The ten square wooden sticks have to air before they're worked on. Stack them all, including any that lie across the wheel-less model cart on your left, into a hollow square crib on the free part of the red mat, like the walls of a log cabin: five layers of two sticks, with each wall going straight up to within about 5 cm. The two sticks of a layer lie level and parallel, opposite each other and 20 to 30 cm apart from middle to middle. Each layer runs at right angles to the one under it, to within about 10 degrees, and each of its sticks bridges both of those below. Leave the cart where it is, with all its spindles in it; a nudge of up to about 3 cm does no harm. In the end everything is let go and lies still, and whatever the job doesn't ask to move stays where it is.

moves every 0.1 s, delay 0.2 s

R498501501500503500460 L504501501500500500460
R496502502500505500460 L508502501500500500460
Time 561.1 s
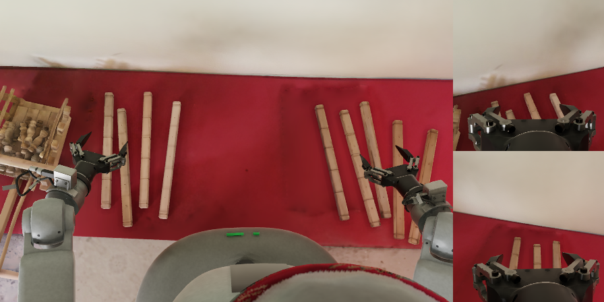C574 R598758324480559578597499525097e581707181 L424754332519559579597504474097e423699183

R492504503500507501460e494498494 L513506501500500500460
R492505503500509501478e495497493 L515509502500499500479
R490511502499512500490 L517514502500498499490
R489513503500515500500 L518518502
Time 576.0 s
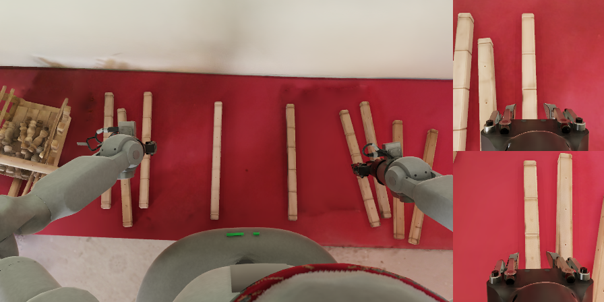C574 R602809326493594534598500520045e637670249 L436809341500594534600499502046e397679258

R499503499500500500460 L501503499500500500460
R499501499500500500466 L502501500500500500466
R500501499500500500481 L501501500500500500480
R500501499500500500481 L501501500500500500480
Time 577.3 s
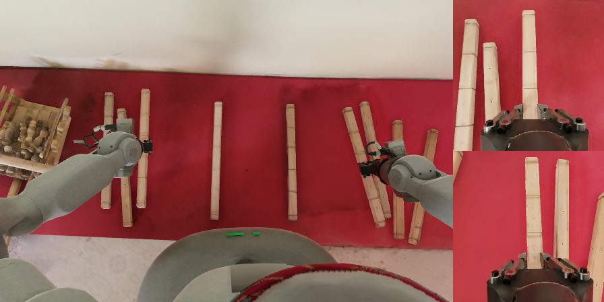C574 R602801325494594533598499520020e640666247 L436801340499594533600500502022e393676257

L502498501
hold
hold
hold
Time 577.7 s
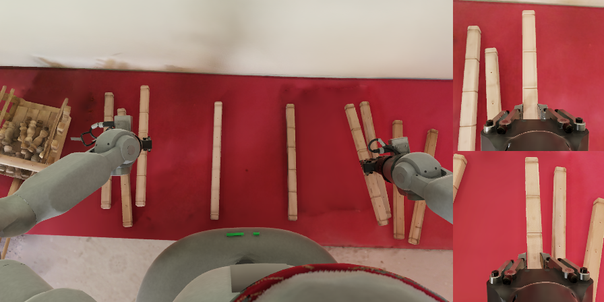C574 R602798326493594534598500520020e641663246 L436798340500594534600500502022e392674256

R494499502 L507499498
R488499505500499500490 L514499495500501500490
R476499508500495500490 L526500490500506500490
R470499511500493500490 L533500487500510499490
R468499511500489501490 L534500485500515499490
R469499510500486501490 L532499486500518500490
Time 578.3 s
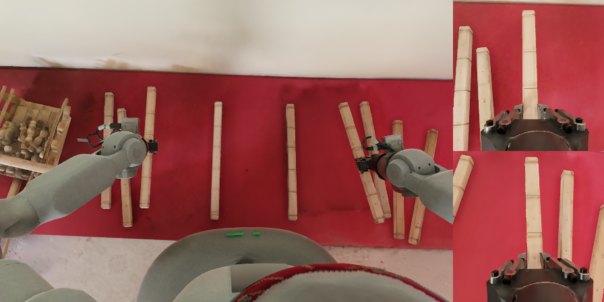C574 R595797328492594533597499525020e639664249 L444797337502594534600500495022e392675256

R473499510500484500490 L529499487500519500490
R473500509500483500490 L527498489500519500490
R473500508500483500490 L525499488500519500490
R474500508500483500490e488494525 L525499489500519500490e501490513
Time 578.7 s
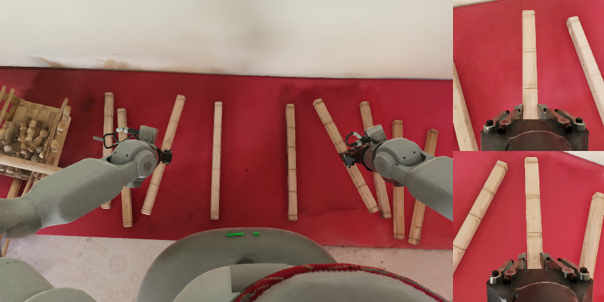C574 R584796333484594531589500546020e636665255 L456797332510594532595500469022e392673258

R474500508500483500490e487493527 L526499488500519500490e502489516
R475500508500483499490 L526498489500520500490
R474501506499483499490 L527499487499520500490
R473500509500483500490 L526499488500519500490
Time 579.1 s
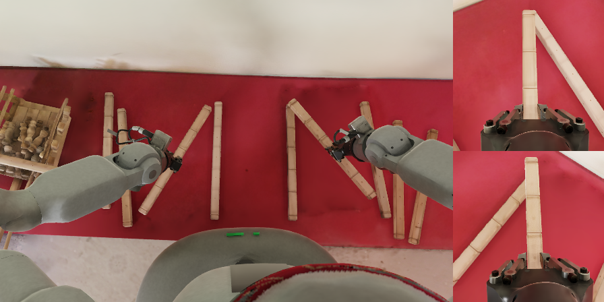C574 R573796336478594526575500566020e631664264 L466796327519594528583500444022e393670263

R474500510500483500490 L527499489500519500490
R475500509500483500490 L526499488500520500490e509490521
R474500510501483500490 L526499489500520500490e510489523
R474500509500483499490 L524499489500519500490
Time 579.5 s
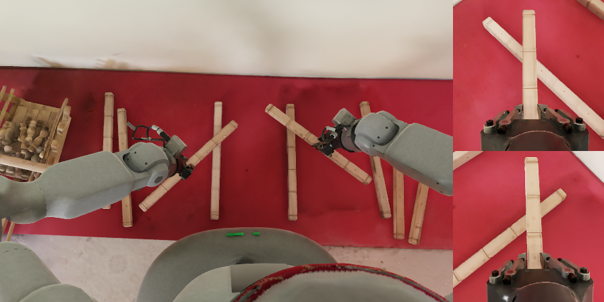C574 R564795339472594520559500581020e626663272 L475796323525594522567500426022e395669267

R474500508500483499490e475496524 L525500488500519500490
R472499511501483500490 L524500489500519500490
R474501509500483500490 L525500489500519500490
R475501509500483500490 L525500490500519500490e519491525
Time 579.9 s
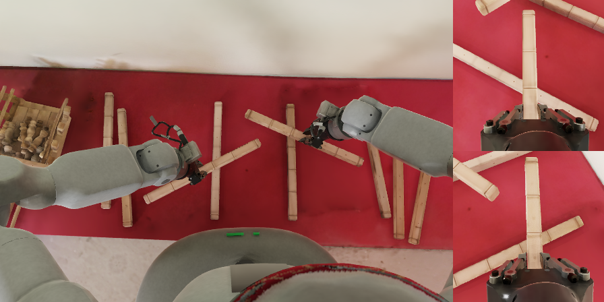C574 R552795344468594513535499594020e616662282 L487795317531594513541499409022e401665276

R473501511500483499490 L525501489500519500490e521490526
R471501512500483499490 L524501490501520501490
R466502513501486500490 L526502487500517501490
R465503514501490500490 L531502487500514500490
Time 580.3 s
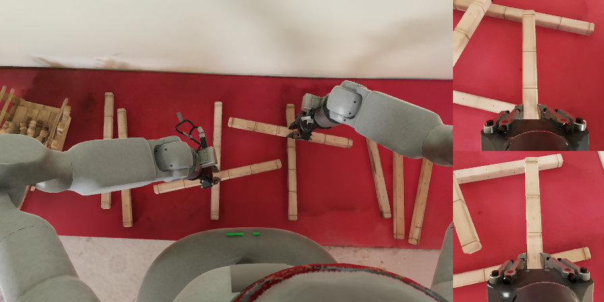C574 R542795347466594504511500599020e605663289 L498795311534594505514500401022e409663285

R470503511500493500490 L527502489500511500490
R472505509500496500490e473514503 L527504488500506500490
R475507509e475515501 L528506488
R474505508 L529506486
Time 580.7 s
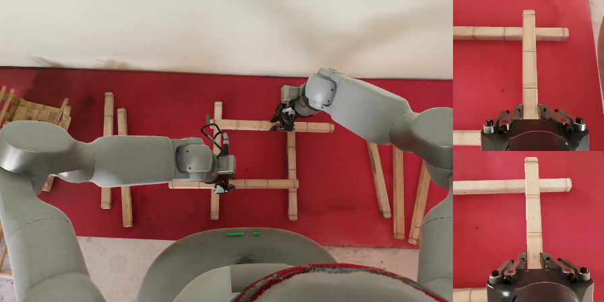C574 R531796352466594501501499600020e594665294 L508795307534594500500500400022e417664290

R483502506 L518503491500501500490e516502508
R489506504 L512506496e515500508
R491510503 L510509497
R490509502 L511510494
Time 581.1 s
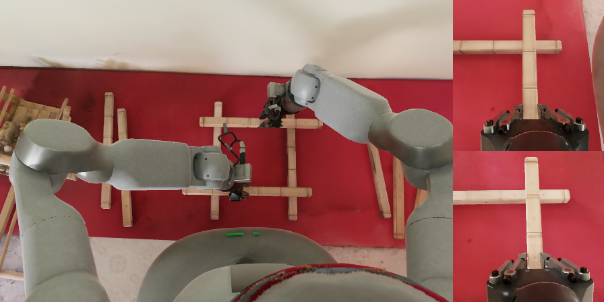C574 R524798355466594501501499600020e585670294 L518798303534594499498500400022e424668292

R491507502 L509509494
R494505502 L506507497
R496505501 L504506499e510498506
R498505500 L502507500e510496507
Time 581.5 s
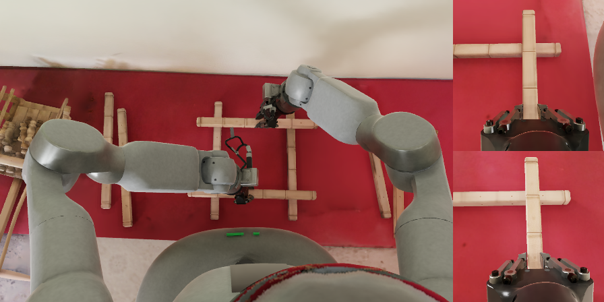C574 R521802356466594501501499600020e580673294 L521801300534594499498500400022e428669293

R499507499e496509495 L500508501
R499507499e495510495 L498509501
R497505500 L500508500
R498502501 L500505499
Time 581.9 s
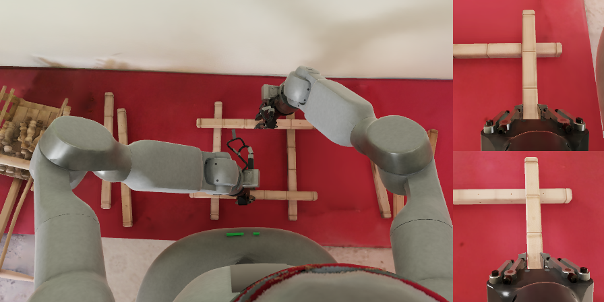C574 R521804356466594501501499600020e578675293 L522803301534594499498500400022e431669294

L500502498
hold
hold
hold
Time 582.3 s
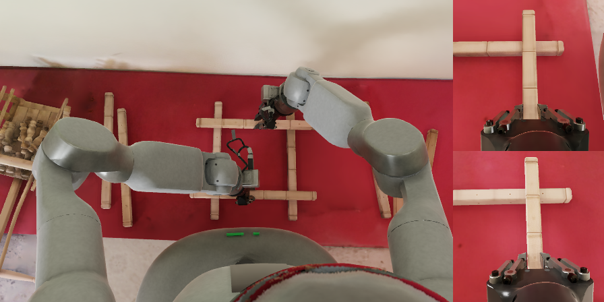C574 R521805356466594501501499600020e577676292 L522805300534594499498500400022e431670293

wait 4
R499500500500500500527 L500500500500500500525
R500500500500500500527 L500500500500500500525
R500500500500500500523 L500500500500500500522
R500500500500500499507 L500500500500500500507
hold
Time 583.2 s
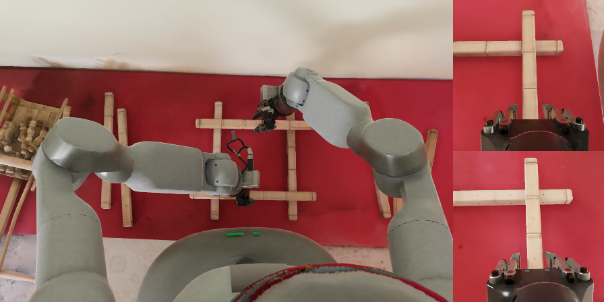C574 R520805356465594501501499600045e576676292 L522805300534594499498500400045e431670293

hold
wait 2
R501494500 L500493500
R500488500 L500485500
R505482500 L493479503
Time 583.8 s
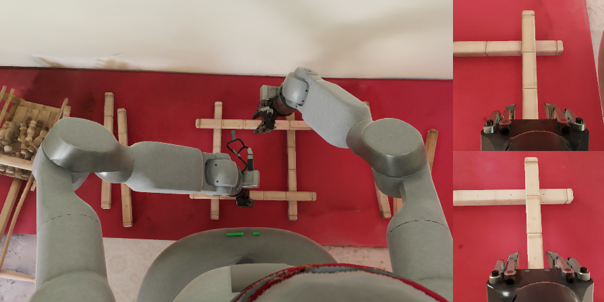C574 R520804356466594501501500600045e577676293 L522804300534594499498500400046e431669294

R509479499500501501500 L487476505500499499500
R519481497500504501500 L475481506500494500500
R526485495500505500500 L469486506499491500500e473482495
R524491494500504500500 L473490504499492500500e480484497
